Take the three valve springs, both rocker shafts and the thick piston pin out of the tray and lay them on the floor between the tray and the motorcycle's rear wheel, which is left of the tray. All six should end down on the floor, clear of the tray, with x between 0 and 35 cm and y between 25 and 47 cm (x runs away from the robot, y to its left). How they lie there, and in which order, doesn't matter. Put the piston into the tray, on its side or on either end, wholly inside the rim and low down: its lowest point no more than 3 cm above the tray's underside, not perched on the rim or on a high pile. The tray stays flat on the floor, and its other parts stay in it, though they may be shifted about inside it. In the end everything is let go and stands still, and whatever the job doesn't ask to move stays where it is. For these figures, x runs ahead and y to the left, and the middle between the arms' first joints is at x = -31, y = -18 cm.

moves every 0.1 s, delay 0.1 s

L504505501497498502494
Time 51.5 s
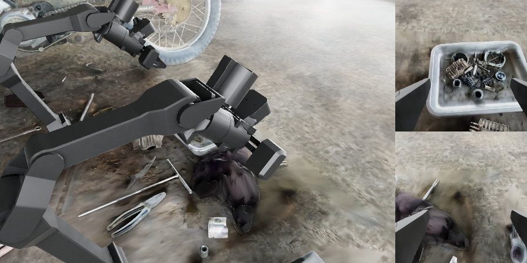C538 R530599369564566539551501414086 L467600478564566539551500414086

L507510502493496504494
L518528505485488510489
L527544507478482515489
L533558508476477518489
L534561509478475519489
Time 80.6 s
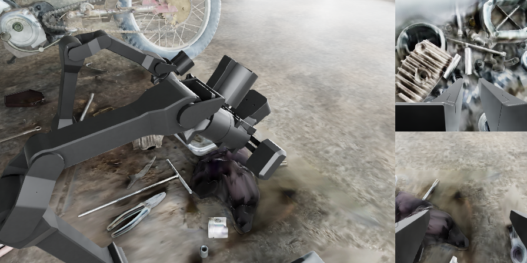C538 R530599369564566539551501414086 L494655484550585514524502403017

hold
L502504500
L505507501
L509513502
L511516502
L510516502
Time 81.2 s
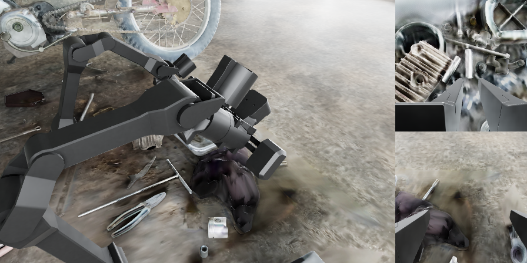C538 R530599369564566539551501414086 L496659484550585513524501403017

L509514503
L506509502
L505506502
L502503501500500500494
L502501500499500500494
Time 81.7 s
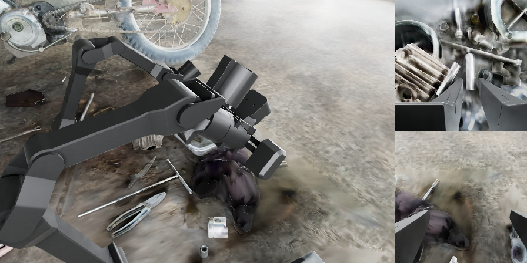C538 R530599369564566539551501414086 L500664485550585513524501403015

L501500500499500500493
L501500500500500500494
L500496499500500500495
L500491500500500500495
L501482500500500500495
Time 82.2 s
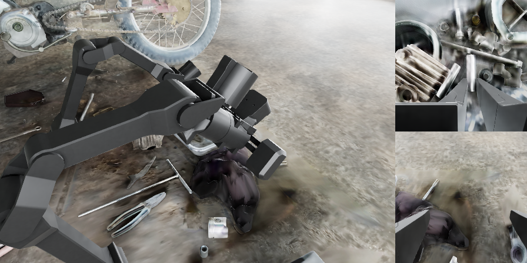C538 R530599369564566539551501414086 L500664485550586513524501403008

L501476500500500500495
L501477501500500500504
L500482501
L500490500
L501497499
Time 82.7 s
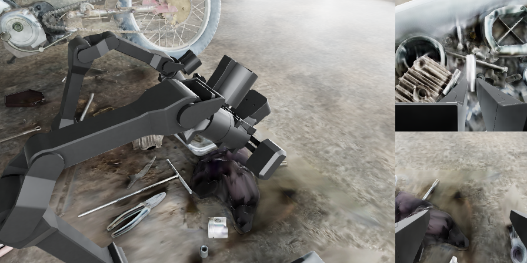C538 R530599369564566539551501414086 L500655485550586513524501403008

hold
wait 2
L498490503
L496480506500499500500
L486476521501496500500
L477477533501494500500
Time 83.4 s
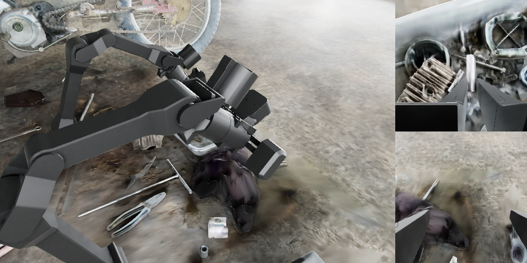C538 R530599369564566539551501414086 L499649487549586514525501403008

L465487549500492500500
L460494557500491500500
L456500562500490500500
L456500562500490500500
L456499562500490500500
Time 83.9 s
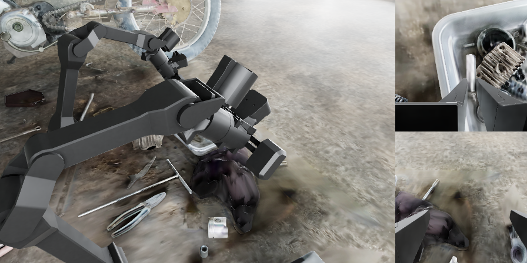C538 R530599369564566539551501414086 L480645514547586521540501408008

L456500561500491500500
L457508560501491500500
L458517559501492500500
L468527546500494500500
L477532534500496500500
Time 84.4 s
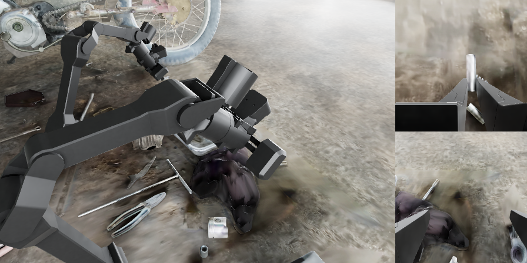C538 R530599369564566539551501414086 L458650543542586529554502416008

L489535517
L495534507
L499525501
L500515500
L500506500500500499514
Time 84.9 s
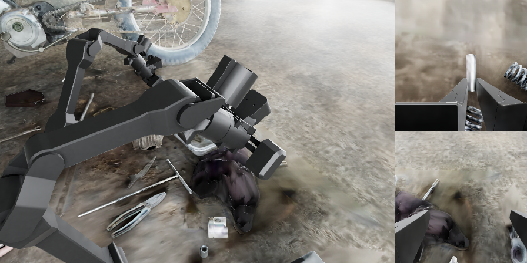C538 R530599369564566539551501414086 L454664550542586529556501417008

L499503500500500500510
L500501500500500500506
L501501500500500500495
hold
hold
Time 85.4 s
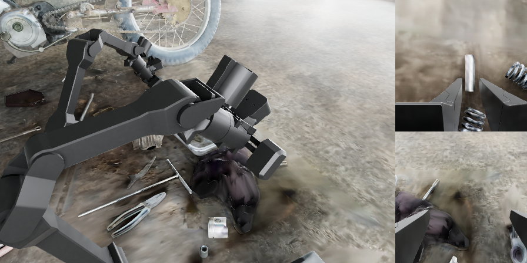C538 R530599369564566539551501414086 L454665550542586529556501417018

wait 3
R498503500500501502494 L502488496499499500500
R495506500500502503494 L503475494499498500500
R486519501499507510489 L515458479496493502533
R477532500499511515492 L524449465494488503533
R470544500497515518490 L535460449493483504520
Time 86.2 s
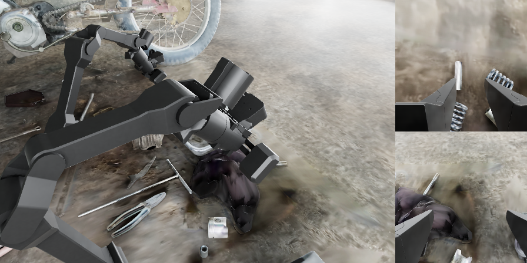C538 R526604370560572535546505411071 L457654544539588529561499420041

R468550500496517519500 L540476442493480504500
R466553500495518518500 L542492437494479503500
R467553500494518517500 L542498436496480503500
R467553501492517514500 L541501437499480502500
R469552501492517511500 L542500437501480502500
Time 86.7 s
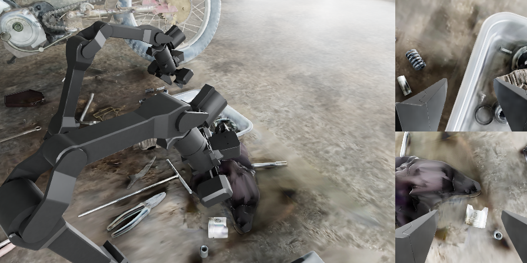C538 R509629369543590512516505401067 L478645515523592532583498445050

R478546500494513507500 L540501440502481500500
R486540500496508504500 L538502443503482499500
R495525500498503501500 L528515459503486498500
R498513500 L518524472503490498500
R500504500 L507526488501496500500
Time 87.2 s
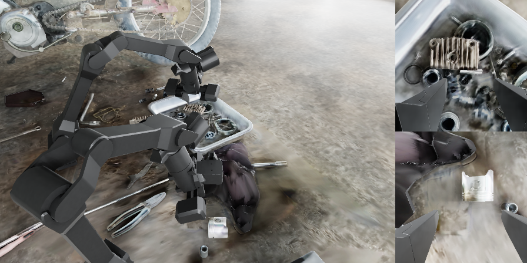C538 R501648369536593498500498400067 L496648488513590541596500471050

L503521495
L500511499
L500503500
hold
hold
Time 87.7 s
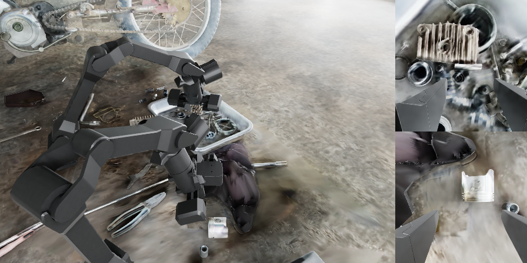C538 R501648369536593498500498400067 L497655487512590542596500473050

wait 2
R503502497 L500505501
R505505494500499500500 L501508504501501500500
R506506492500497500500 L501515506
R506506490500496501500 L502519508
R509514491 L502518509
R511522493 L502516508
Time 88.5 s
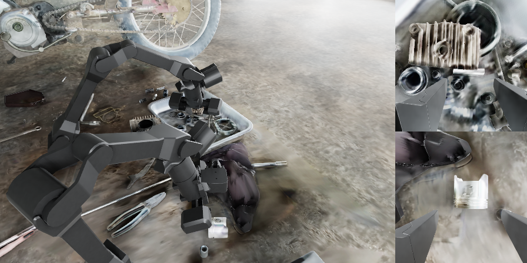C538 R503651365535594499503498400067 L498660489512589543596500472050

R511526498500501500500 L502512505499499500500
R510526500500502500500 L501508503
R509521501 L501503502500499500494
R507518499500502500500 L500502500500500500494
R505512500 L500501500500500500489
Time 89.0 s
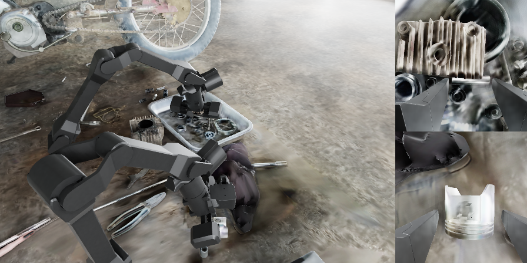C538 R508663364535594499501498400067 L498665491512590543596501473044

R502508500 L499501500500500500489
R501503501500500500494 L500499499500500500489
R501502500500500500494 L499499498500500500489
R501501500500500500489 L499497497500500499489
R500500500500500500489 L498496496500501500489
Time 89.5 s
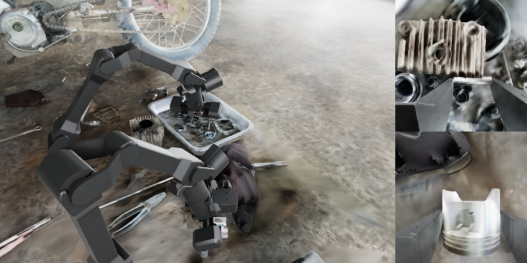C538 R509666364535594498500498400057 L498665491512590543596501473037

R500493501500500500489 L499490498500501500494
R500487500500500500489 L499485498500500500494
R500475500500500500494 L500481499500500500494
R501466501500500500489 L500479500500500500505
R500469501500500500494 L500483501
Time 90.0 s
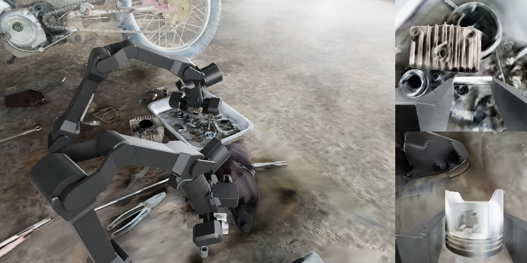C538 R509659364535594498500498400048 L498659489512590542596501472036

R501475501500500500494 L501489500
R500487500500500500494 L501494500
R500495500501500500505
hold
hold
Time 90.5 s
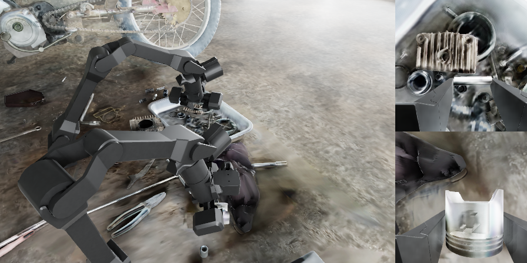C538 R509651364535594498500498400047 L498655489512590542596501472037

hold
hold
R500491504500499500500 L496491503500499500500
R500481506500498500500 L494481504
R497477521500492500500 L480476515500494499500
R495479534500487500500 L466477524500491500500
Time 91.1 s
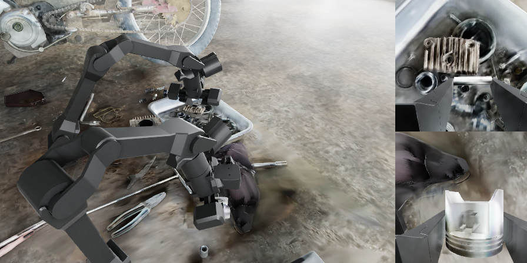C538 R509646367535594499503498400047 L496650491511590543596500474037

R492487553500481500500 L451487535500486500500
R491496566500478500500 L442497541500484500500
R489500574500478500500 L437502543500482500500
R489501575500480500500 L437500545500481500500
R489500576500481500500 L437500544500480500500
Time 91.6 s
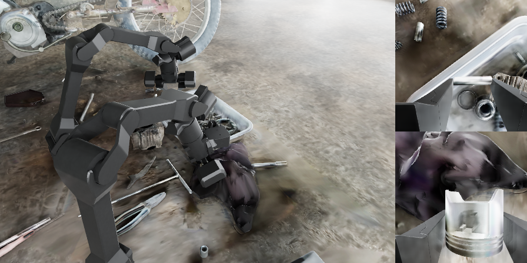C538 R505642396533594511535498407047 L469645510500590544600500499037

R489500576500482500500 L437501544500480500500
R489500576500484500500 L439510543500481500500
R489500576500485500500 L442518542500481500500
R489507571500487500500 L453529533500485500500
R490513567500489500500 L465535524500489500500
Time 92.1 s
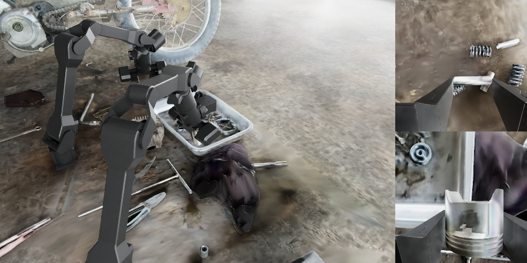C538 R499644435528594520561498421047 L439649531486590542595500533037

R492524550500492500500 L482537512500495500500
R494531535501495499500 L492535504
R499533518500498500500 L499525500
R499533508 L500515500
R500524501 L501506500500500500514
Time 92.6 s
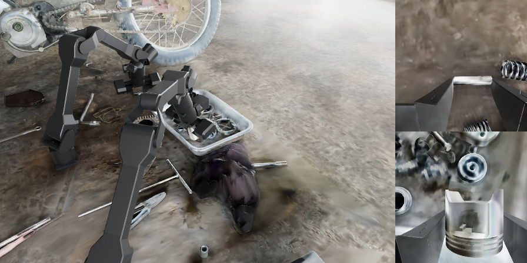C538 R496658453526594522569498427047 L432665536483589541592499539037

R500516500 L500503499500500500512
R500506500500500500514 L499501499500500500507
R500502500500500500513
R500499500500500500508
R501501499
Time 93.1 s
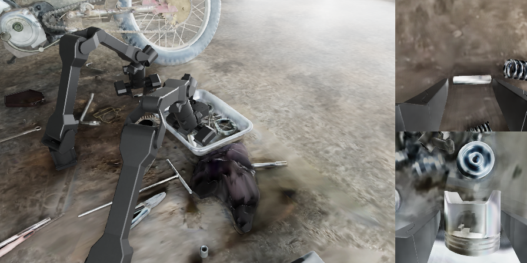C538 R496663453526594522569498427061 L432666535483589541592499539048

hold
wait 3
R499496500 L500495501
R500490501 L500492500
R500477499501500499500 L501477500500500500537
R499467498502499499500 L502465500499501500537
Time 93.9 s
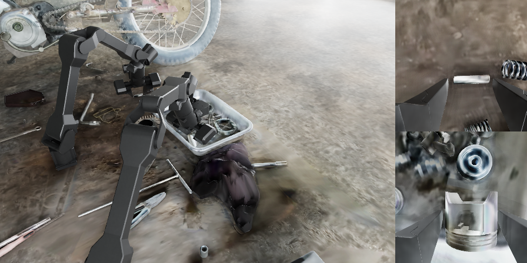C538 R496661453526594522569498427058 L432663536483589541592500539055

R497460491503499499527 L507456495499511498524
R495457483502500499527 L511454490498520496500
R492460476503500499514 L515453487498526495500
R491462474504500499500 L517455485498528495500
R491475473505500498500 L516463486500529495500
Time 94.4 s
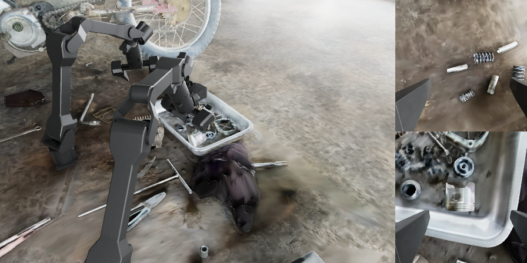C538 R494641447527592527569500428086 L437642532499591541599495513086

R492486474505500498500 L517471486501529495500
R494497482503499499500 L512485490501520496500
R496499489502500499500 L507494494501512498500
R499498495 L502500497500505499500
R500500498
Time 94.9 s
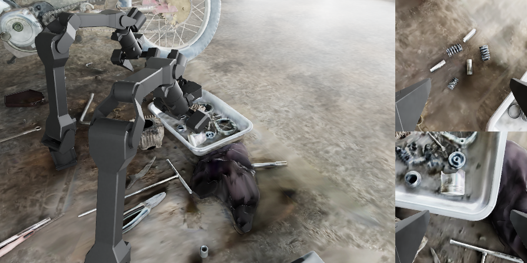C538 R491635438529590533570503428086 L443632527519590538597489478086

hold
hold
hold
hold
hold
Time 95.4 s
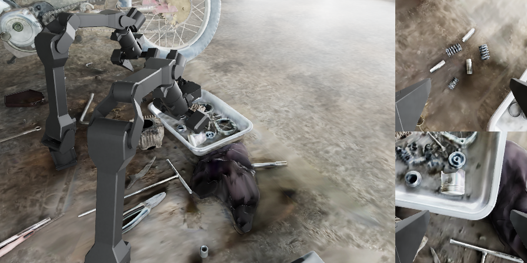C538 R491635438529590533570503428086 L443632527520590538597488477086

hold
hold
hold
hold
hold
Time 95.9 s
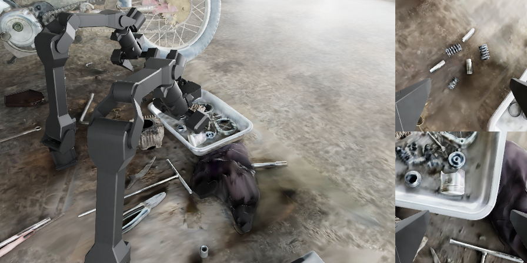C538 R491635438530590533570503428086 L443632527520590538597488477086

hold
hold
hold
hold
hold
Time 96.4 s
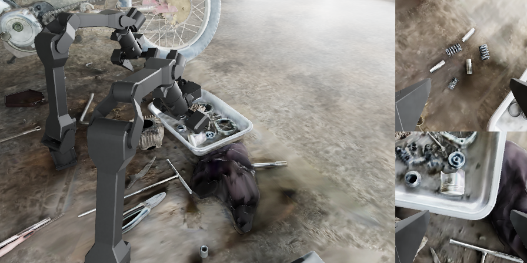C538 R491635438530590533570503428086 L443632527520590538597488477086

done
